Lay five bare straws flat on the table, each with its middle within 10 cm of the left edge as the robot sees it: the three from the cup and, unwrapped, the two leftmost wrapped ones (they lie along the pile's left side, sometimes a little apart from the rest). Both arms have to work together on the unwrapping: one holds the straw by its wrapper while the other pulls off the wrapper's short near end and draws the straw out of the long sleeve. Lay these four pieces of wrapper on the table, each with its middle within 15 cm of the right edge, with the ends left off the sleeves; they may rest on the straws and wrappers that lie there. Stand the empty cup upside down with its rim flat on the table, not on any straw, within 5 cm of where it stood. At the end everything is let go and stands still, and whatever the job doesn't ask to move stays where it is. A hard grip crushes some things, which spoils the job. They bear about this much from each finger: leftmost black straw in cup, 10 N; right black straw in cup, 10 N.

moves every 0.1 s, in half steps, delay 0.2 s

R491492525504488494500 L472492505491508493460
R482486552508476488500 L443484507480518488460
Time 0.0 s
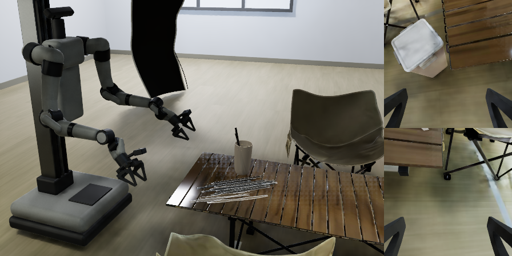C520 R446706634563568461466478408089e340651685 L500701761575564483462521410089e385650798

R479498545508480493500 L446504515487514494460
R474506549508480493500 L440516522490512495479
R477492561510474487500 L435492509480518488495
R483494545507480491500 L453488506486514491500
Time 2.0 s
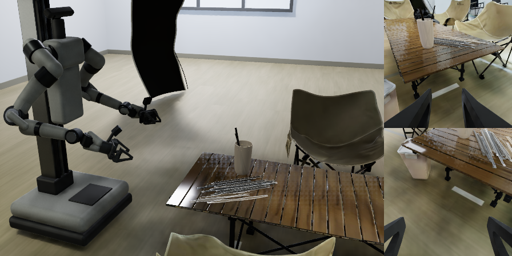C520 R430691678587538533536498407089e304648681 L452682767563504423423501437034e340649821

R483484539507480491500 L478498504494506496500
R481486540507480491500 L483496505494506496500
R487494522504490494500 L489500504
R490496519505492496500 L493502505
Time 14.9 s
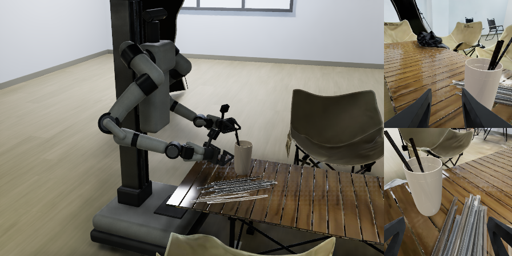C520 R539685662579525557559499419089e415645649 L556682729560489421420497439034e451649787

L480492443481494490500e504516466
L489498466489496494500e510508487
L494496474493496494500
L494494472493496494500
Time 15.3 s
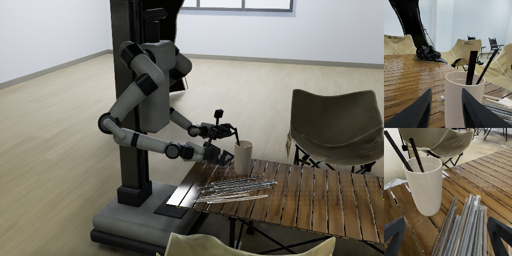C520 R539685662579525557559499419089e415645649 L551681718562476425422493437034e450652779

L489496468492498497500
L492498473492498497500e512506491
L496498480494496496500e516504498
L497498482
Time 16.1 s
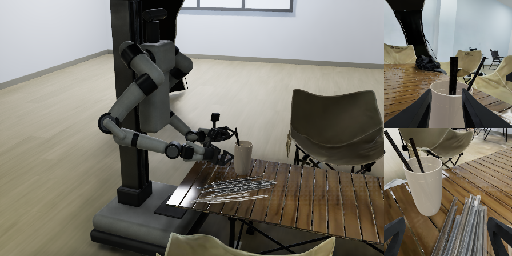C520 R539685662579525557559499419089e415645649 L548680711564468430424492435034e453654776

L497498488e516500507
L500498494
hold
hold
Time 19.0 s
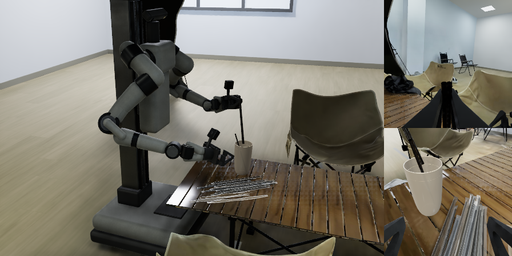C520 R539685662579525557559499419089e415645649 L558633709534465413406493466009e472638804

L494504496
hold
hold
hold
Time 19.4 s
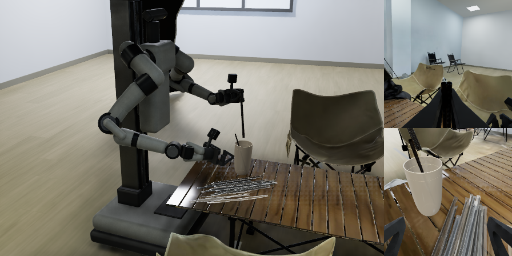C520 R539685662579525557559499419089e415645649 L558630709529466411405496470009e479632809

L524500501506498515500
L550500502515498528500
L561498502522498530500
L559494498522500530500
L558502499522500530500
L558504501522498528500
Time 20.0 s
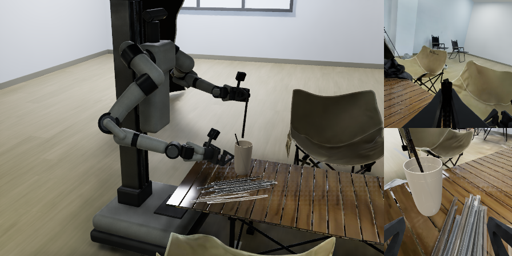C520 R539685662579525557559499419089e415645649 L569632709537486408409477467009e486626812

L562510506522498530500
L563512507522498530500
L553524509522498530500
L541534512522498528500
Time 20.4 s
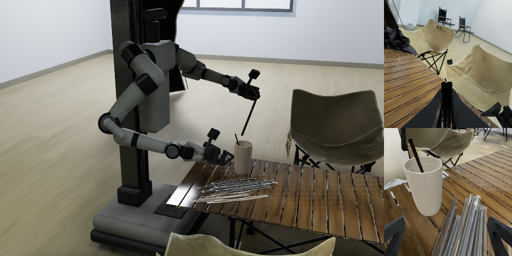C520 R539685662579525557559499419089e415645649 L581635710538509408416462461009e497618813

L521548520521498526500
L507556523519496527500
L500544517514498520500
L490548519511498517500
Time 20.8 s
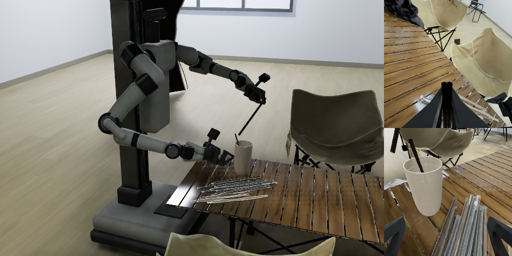C520 R539685662579525557559499419089e415645649 L585643712535528411424453455009e504611812

L486550520510498515500
L480566525514498520500
L483552517510498515500
L486546518510498513500
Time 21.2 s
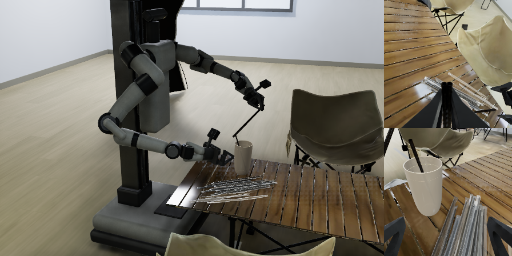C520 R539685662579525557559499419089e415645649 L583656716531542415432448449009e505609812

L483556522511498517500
L481570527514498520500
L487544516510498513500
L491538514509498512500
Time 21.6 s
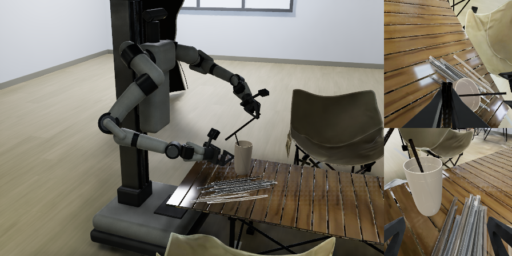C520 R539685662579525557559499419089e415645649 L578668721526553419439443444009e505610812

L488550518510498515500
L481566523514498518500
L488544513509500512500
L488542513507500512500
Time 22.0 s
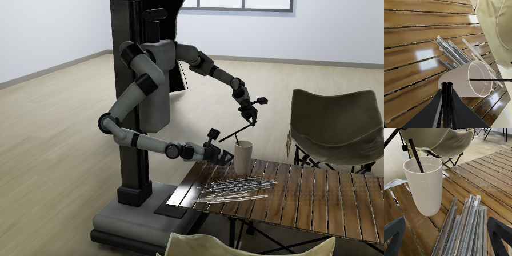C520 R539685662579525557559499419089e415645649 L574679725520562424447442439009e506612811

L489548517510498513500
L485562521513498516500
L487544510509500512500
L487542511509498512500
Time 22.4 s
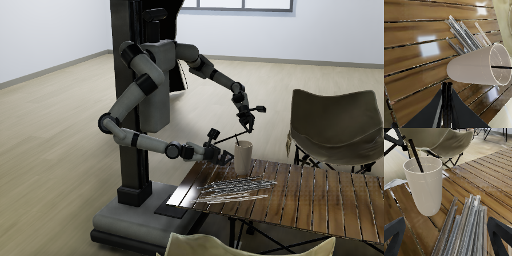C520 R539685662579525557559499419089e415645649 L571689729513569429453441434009e506615809

L487550516510498515500
L485562523513498516500
L487544511509500512500
L487544505508500514500
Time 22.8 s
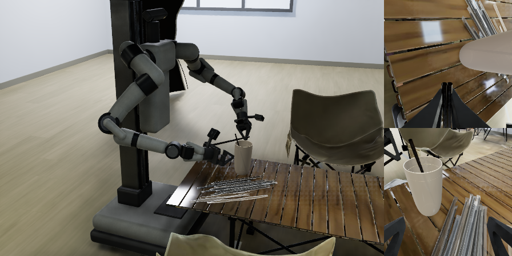C520 R539685662579525557559499419089e415645649 L567701733506575435461441429009e506620805

L488554509511498517500
L487560510513498516500
L483560485512500519500
L488560468512500521500
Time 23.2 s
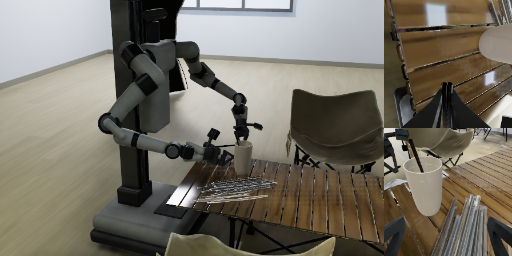C520 R539685662579525557559499419089e415645649 L563712736497581441469443424009e508625799

L499540460507500512500
L503526463
L503514481502500499510
L500506494501500502510
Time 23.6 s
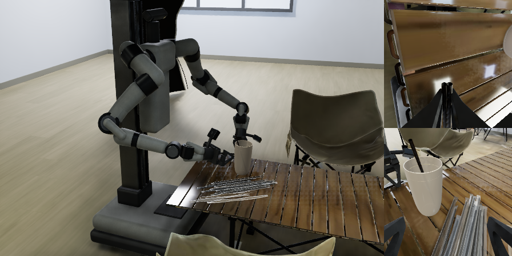C520 R539685662579525557559499419089e415645649 L561721732489583446475445420009e511631791

L501500497500500500506
L503500497
L502500495
L500500496
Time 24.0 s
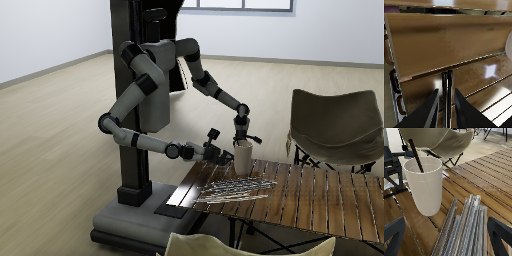C520 R539685662579525557559499419089e415645649 L561722731489584447475446420018e512631790

L506472509
L509446524499502496500
L507440519494504485513
L507450512494506474513
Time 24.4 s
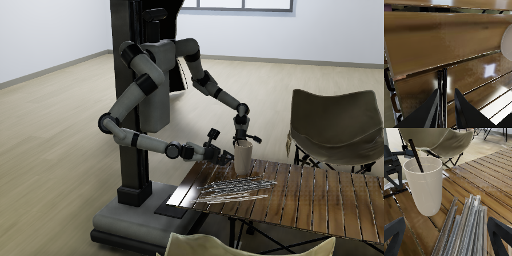C520 R539685662579525557559499419089e415645649 L560718731488583445474444421018e511630793

L488462492491510471508
L480468488491510471500
L484466487489510468500e461482543
L494462490489510466500e466480539
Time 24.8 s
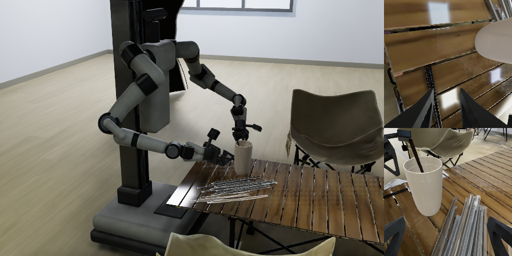C520 R539685662579525557559499419089e415645649 L562708730501581441460446426030e507624801

L486464486488512468500
L483466485489514468500
L484466481489512468500
L488464479489512466500
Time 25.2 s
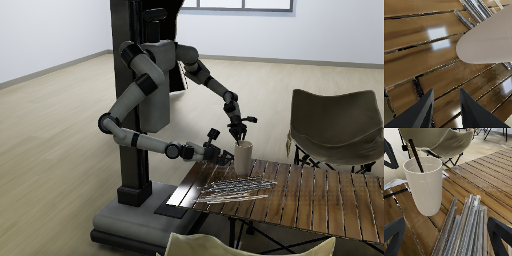C520 R539685662579525557559499419089e415645649 L561699727516573433443452434030e501620809

L485470478489512468500
L482472477489514468500
L482472471488514468500
L483474468487514466500
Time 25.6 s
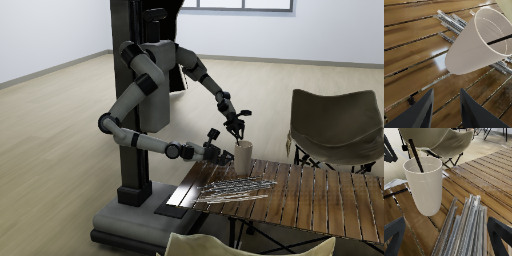C520 R539685662579525557559499419089e415645649 L560691722529560425426465443030e497617813

L482476466487512466500
L482476466487512466500
L482474460485512467500
L483478457485512467500
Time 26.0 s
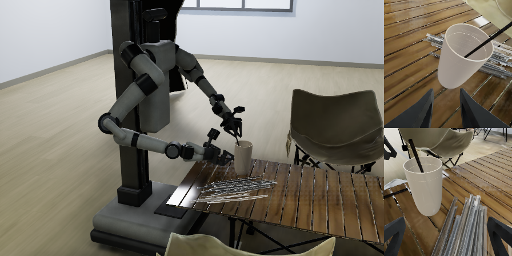C520 R539685662579525557559499419089e415645649 L557686717535548419415479451030e493619814

L483482457485510467500
L484486459485510467500e473544476
L483486457485510467500e478544472
L485484456487512466500
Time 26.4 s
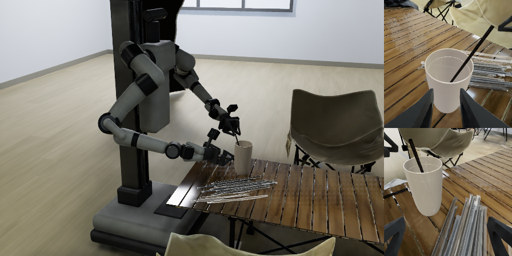C520 R539685662579525557559499419089e415645649 L553681708538528412408499460030e486628810

L492478458487510466500
L494484464489508472500
L490490469492508480500
L497492482495504487500
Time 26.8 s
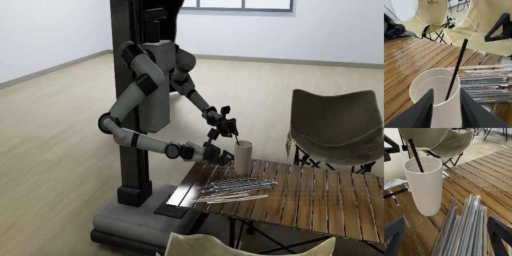C520 R539685662579525557559499419089e415645649 L551679701537514408407515465030e483635806

L499492486496504489500
L496494484496504489500
L493494483496506489500
L495492483495506487500
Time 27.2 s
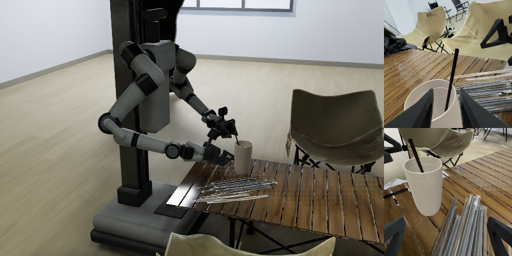C520 R539685662579525557559499419089e415645649 L550678698535507407408522467030e481639802

L497494482497504486500
L495494481496504489500
L496494489497504493500
L500498496
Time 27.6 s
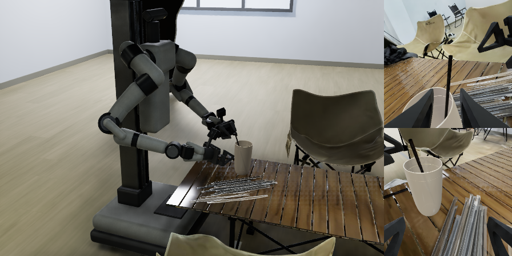C520 R539685662579525557559499419089e415645649 L549677695533502406409528469030e480641799

hold
hold
L499498496
L499498496
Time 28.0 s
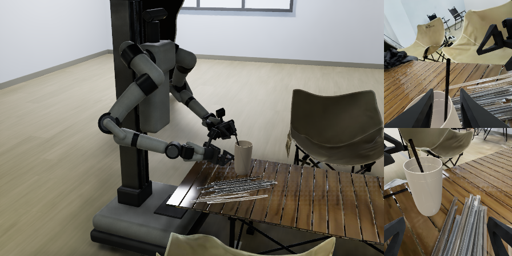C520 R539685662579525557559499419089e415645649 L549676694533500405410530469030e480642798

hold
hold
L508500476
L516502453500500496500
L517500450500500496488
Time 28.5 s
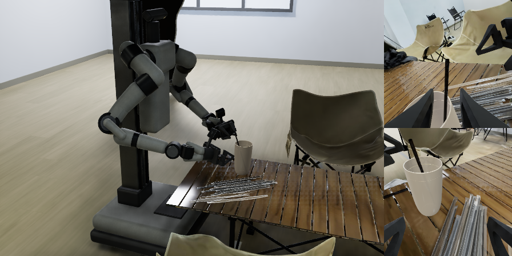C520 R539685662579525557559499419089e415645649 L549676693532500405410531470030e481643796

L516498459501500497488
L513500473501498497493
L509502479
L505504490501500502490
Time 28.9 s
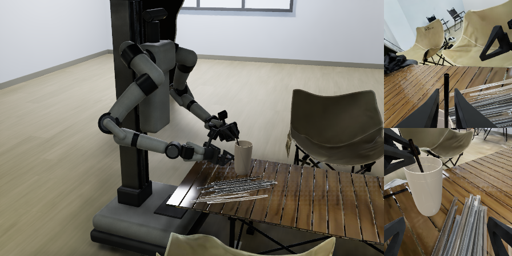C520 R539685662579525557559499419089e415645649 L551676685532500405411533470017e482647791

L503502497501500502490
hold
hold
hold
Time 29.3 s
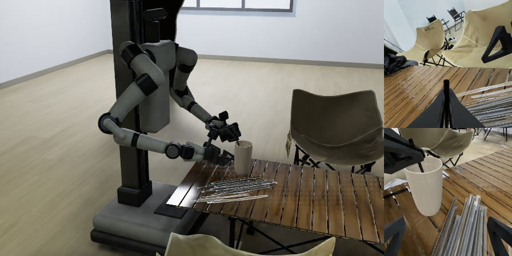C520 R539685662579525557559499419089e415645649 L552676683532500405411534470004e483647789

hold
L491466504500510500500
L484430508500518500500
L479410512500524500500
L482416515502524499500
L481418516502524499500
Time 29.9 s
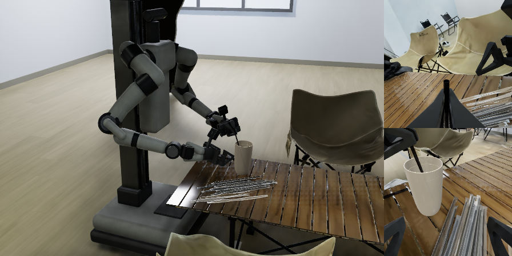C520 R539685662579525557559499419089e415645649 L549667683524499403408532477005e485643794

L480418514502524499500
L480418514502524499500
L481416512502524499500
L481416512502524499500
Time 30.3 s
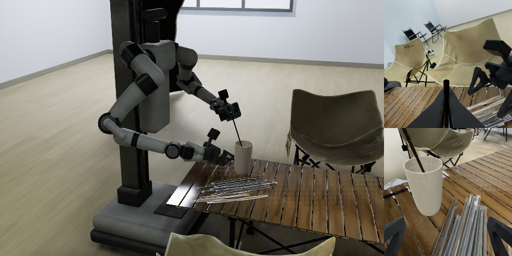C520 R539685662579525557559499419089e415645649 L545647686505499400405532495005e494630805

L479416512502524499500e555404532
L487452510502514499500e538432520
L495484504
hold
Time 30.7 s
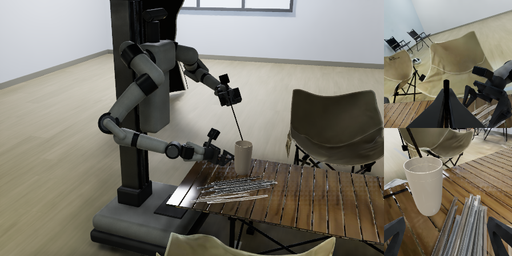C520 R539685662579525557559499419089e415645649 L542633688492500400406533508005e501618810

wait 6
L528498506507492512500
L555494515514486525500
L567496519522484528500
L572492519521484526500
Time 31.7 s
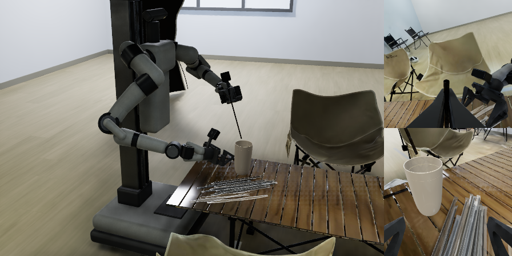C520 R539685662579525557559499419089e415645649 L545632689493502400403525507005e504613811

L571498522521484526500e530432499
L574502525521484526500e526440496
L571512528523482525500
L562518527520484524500
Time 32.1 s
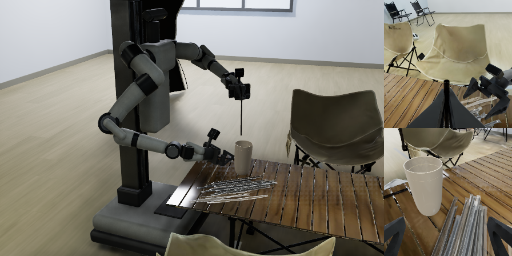C520 R539685662579525557559499419089e415645649 L560632693503517402400499497005e509600812

L542538531519484527500
L526556533520482529500
L508564531518484525500
L502568533516486524500
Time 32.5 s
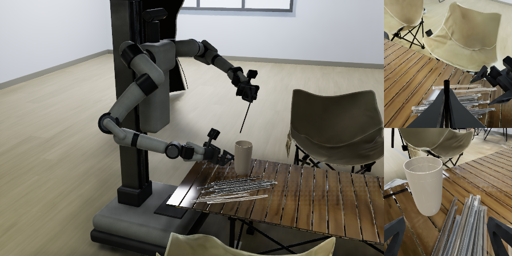C520 R539685662579525557559499419089e415645649 L568639699509532406403481484005e512596811

L500558528514488518500
L498562529514488518500
L496566529515488522500e503500497
L498562529514488520500e502500495
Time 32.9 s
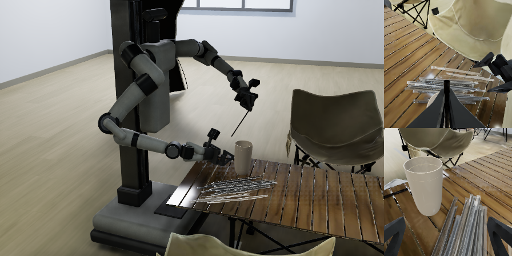C520 R539685662579525557559499419089e415645649 L568651704511542410408469474005e511596811

L499554526514488518500
L507548523513486516500
L501554523513488516500
R502500506498502501500 L496558523512490519500
